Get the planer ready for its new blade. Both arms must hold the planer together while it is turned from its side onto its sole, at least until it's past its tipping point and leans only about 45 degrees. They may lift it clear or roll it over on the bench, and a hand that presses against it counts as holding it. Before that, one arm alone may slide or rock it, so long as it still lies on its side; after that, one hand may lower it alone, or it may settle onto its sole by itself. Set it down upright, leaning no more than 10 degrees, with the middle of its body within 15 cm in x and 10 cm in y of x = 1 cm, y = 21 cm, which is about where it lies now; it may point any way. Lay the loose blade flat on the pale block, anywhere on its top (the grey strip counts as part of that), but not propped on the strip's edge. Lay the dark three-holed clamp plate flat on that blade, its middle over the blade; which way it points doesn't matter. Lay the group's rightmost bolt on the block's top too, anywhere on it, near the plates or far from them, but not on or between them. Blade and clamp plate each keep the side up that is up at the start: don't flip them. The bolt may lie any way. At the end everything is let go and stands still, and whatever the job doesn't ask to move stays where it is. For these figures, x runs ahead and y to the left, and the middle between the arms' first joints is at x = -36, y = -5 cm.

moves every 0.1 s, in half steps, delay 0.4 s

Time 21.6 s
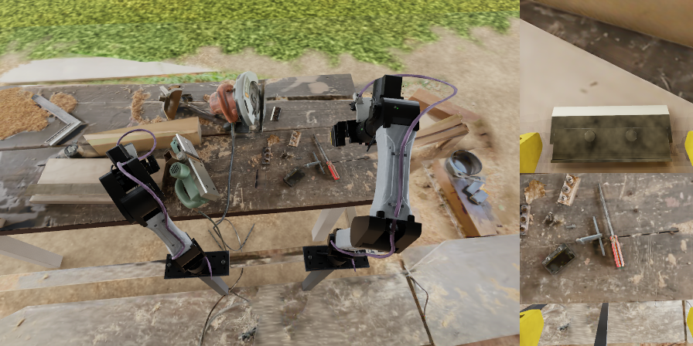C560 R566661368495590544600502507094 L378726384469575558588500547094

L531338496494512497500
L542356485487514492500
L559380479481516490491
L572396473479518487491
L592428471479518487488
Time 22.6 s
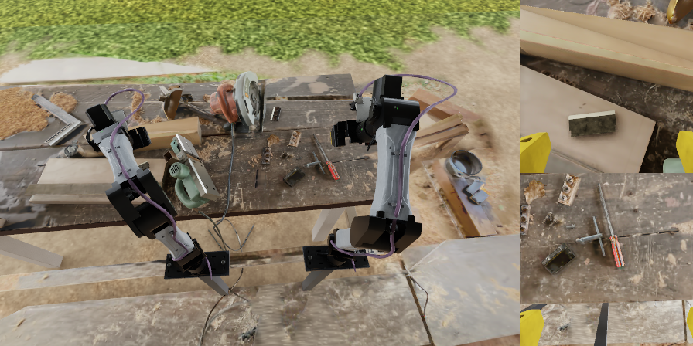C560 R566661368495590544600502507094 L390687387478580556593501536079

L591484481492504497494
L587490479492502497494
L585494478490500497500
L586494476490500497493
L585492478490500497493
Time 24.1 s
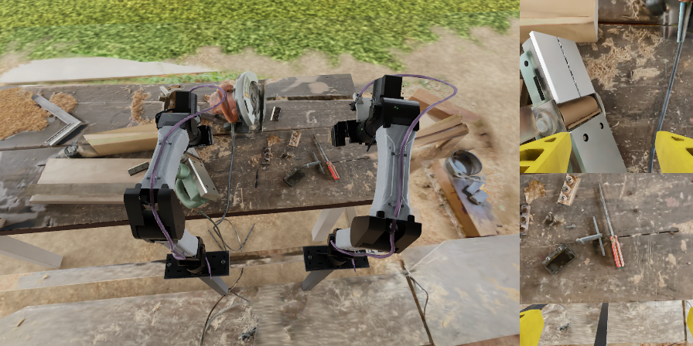C560 R566661368495590544600502507094 L447688387495589546599499513055

L567538508494500501500
L567534510494500499500
L567534510494500499500
L567530514496500500500
L568524517498502500500
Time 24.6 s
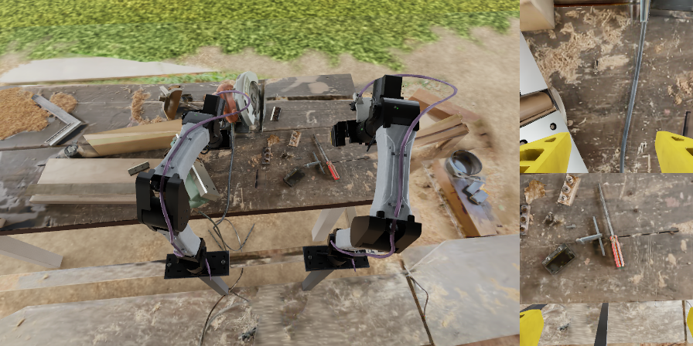C560 R566661368495590544600502507094 L463697388497592539600500507055

L570520519498502500500
L570522521498502500500
L570526519498502502500
L568526517496502501500
L543514511
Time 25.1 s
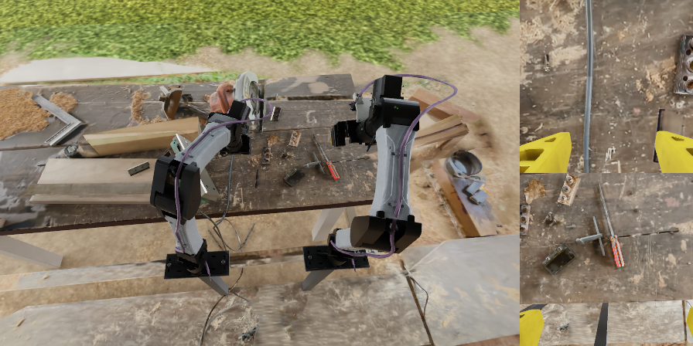C560 R566661368495590544600502507094 L478706390500594534600500501055

L537510511
L531506508498498502500
L533508510
L531510508498500502500
L522510503
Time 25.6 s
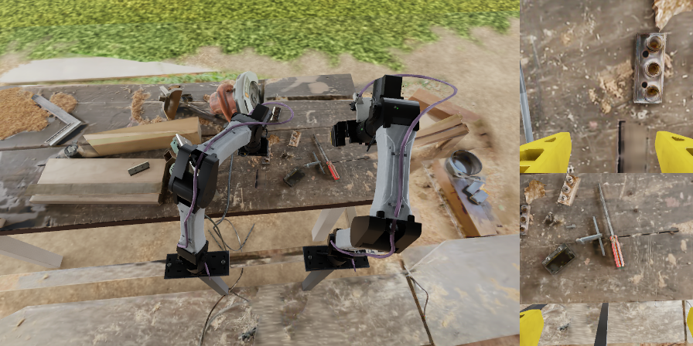C560 R566661368495590544600502507094 L492713392501595531600500496055

L516504504498498502500
L511500505
L511498505498498502500
L512500503
L512502501
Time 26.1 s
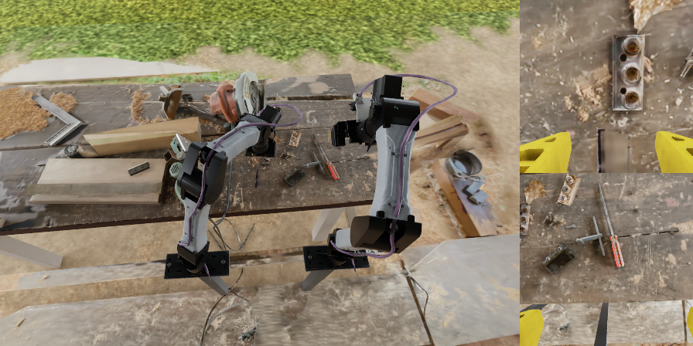C560 R566661368495590544600502507094 L498716393502595530600500494055

L512504498496500503500
L506502497
hold
L494496497
L494494497
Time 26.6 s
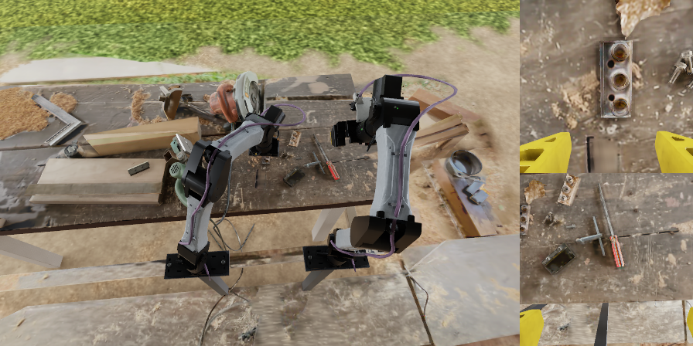C560 R566661368495590544600502507094 L501717394503595530600499493055

L494494497
L493496495
L493500495
L493502495
L496502500
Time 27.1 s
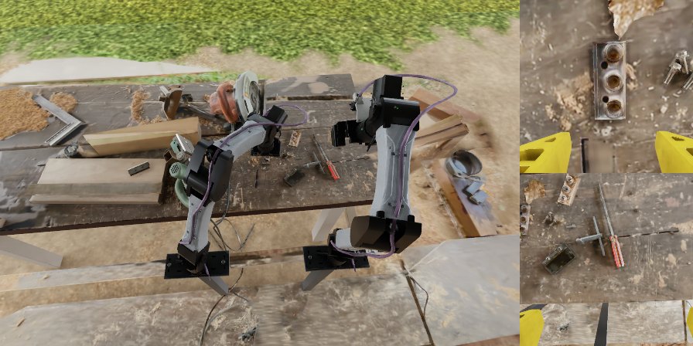C560 R566661368495590544600502507094 L502717395503595530600500493055

hold
hold
hold
hold
hold
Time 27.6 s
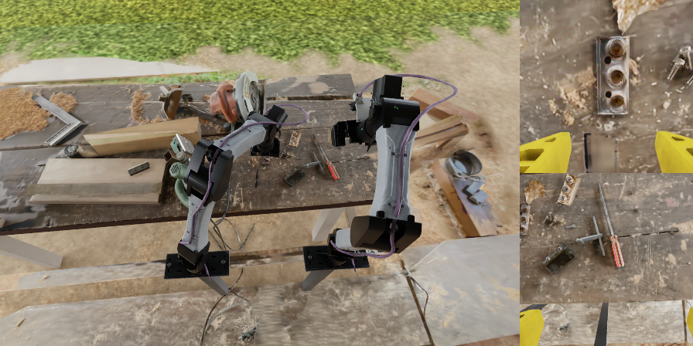C560 R566661368495590544600502507094 L501717394501596528600501494055

L503512508
L504524517502498498500
L505546525
L506554531
L506554533504498499500
L502546531
L499528524
L498520518504498497500
L498518514
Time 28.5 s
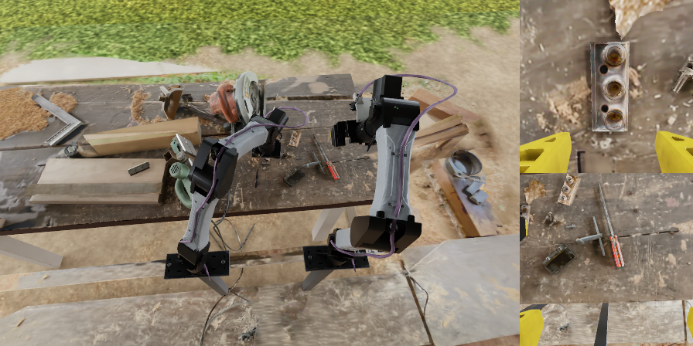C560 R566661368495590544600502507094 L503725397500596528600501494055

L497522510
L493528505
L490530501
L488532499
L488534499
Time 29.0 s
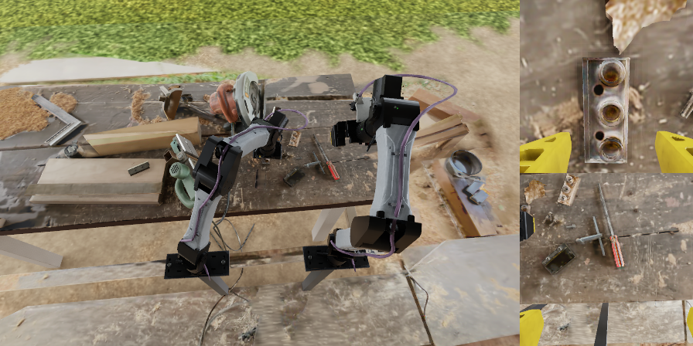C560 R566661368495590544600502507094 L504729400501595530600500495055

L490530499
L490524499
L490518497
L490516497
L488516497
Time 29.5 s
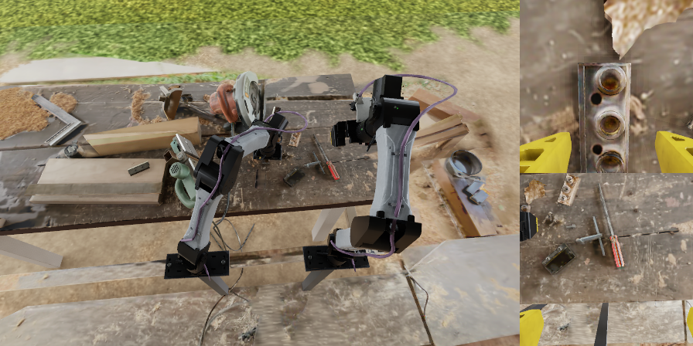C560 R566661368495590544600502507094 L504733400501595530600500495055

L490512497
L494506499
L494506497
L494506497
L496506498
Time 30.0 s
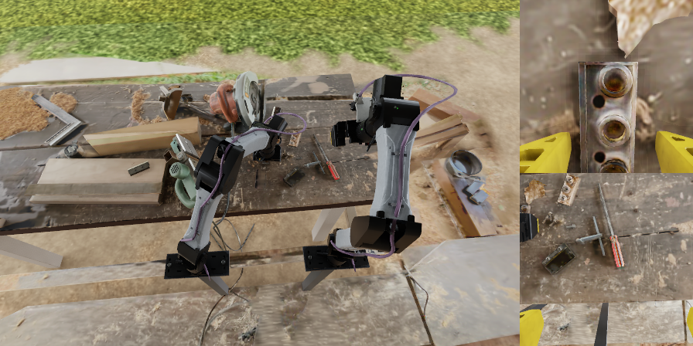C560 R566661368495590544600502507094 L503734400501595530600500495055

L496506498
L494506497
L496506498
L496506498
L494506497
L494506497
L494506497498500502460
L496506498498500502460
L499506496498500500464
L499506494498500502469
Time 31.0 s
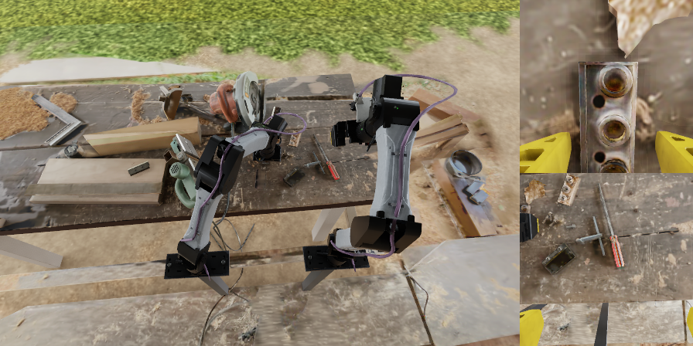C560 R566661368495590544600502507094 L503734400501595530600500495055

L499506494498500502469
L499506494498500502469
L499498494
L499490494500500502490
L499454496508500501490
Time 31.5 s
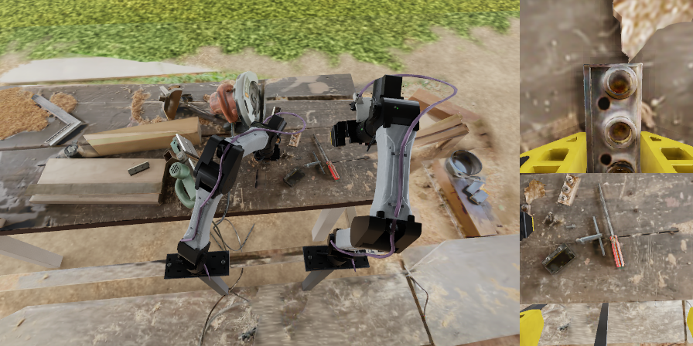C560 R566661368495590544600502507094 L503734401501595531600500496032

L499418496516500500490
L497376496524500501490
L501334504534502498490
L510348515533502494490
L489360507529506494490
L464378498523508497490
L441396487514512498490
L425402489512512498490
L423412490511514495490
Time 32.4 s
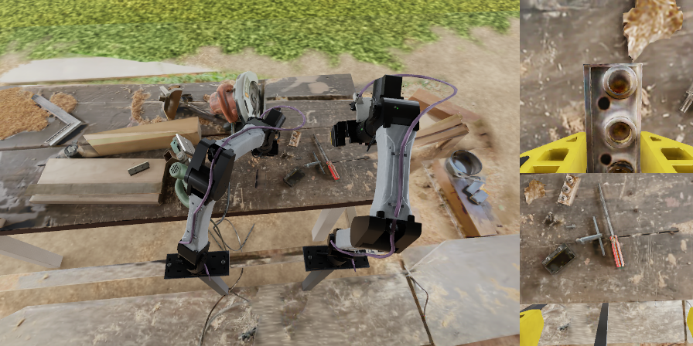C560 R566661368495590544600502507094 L500718400501592540600501496032

L427422487509518495490
L434426482507520495490
L438426482507522493490
L438422482507522493490
L436424480507524493490
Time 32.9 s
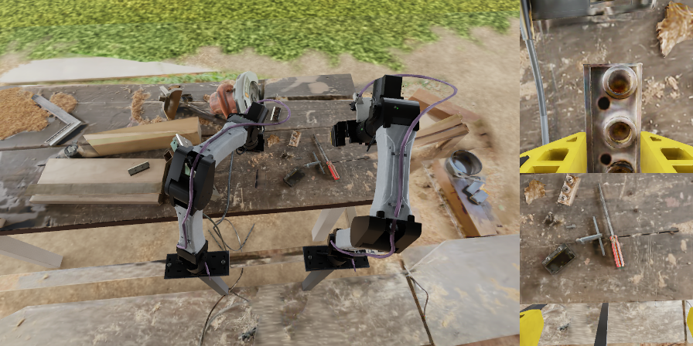C560 R566661368495590544600502507094 L484709396501591541600503492032

L436426480507524495490
L437430476507526495490
L437430476507526495490
L439432474507526495490
L439430474507528495490
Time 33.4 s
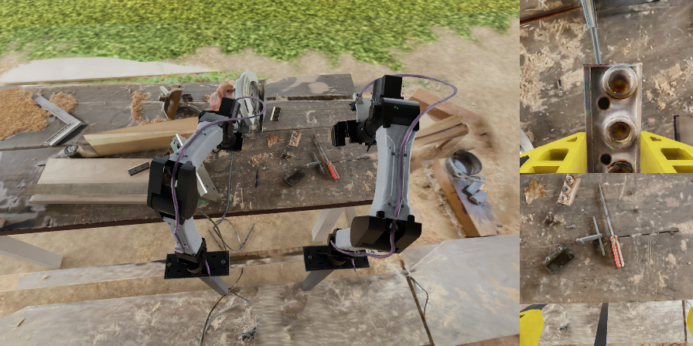C560 R566661368495590544600502507094 L467702393504592539599502486032

L438428476506530497490
L440424478509530495490
L439420486513532496490
L439422488515532496490
L441426489515534496490
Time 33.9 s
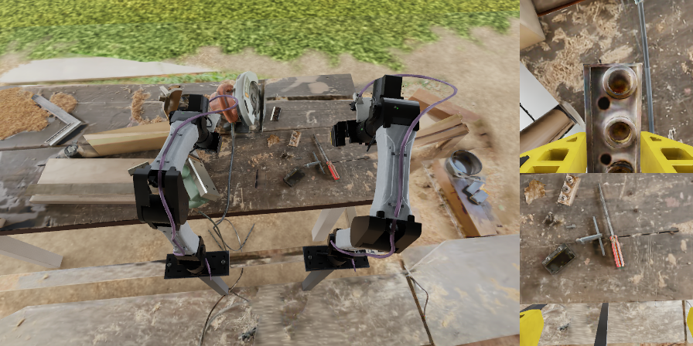C560 R566661368495590544600502507094 L450698388508594533597500477032

L438436492512534498490
L438446496510536497490
L437460500508536497490
L436468500506536497490
L436468498506538497490
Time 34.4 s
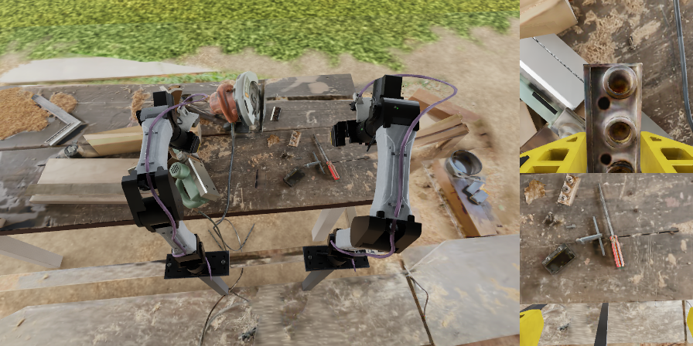C560 R566661368495590544600502507094 L432691385512594532594499466032

L437464500508538497490
L437466500508538497490
L437468500508538497490
L440470498508538497490
L446488497506538497490
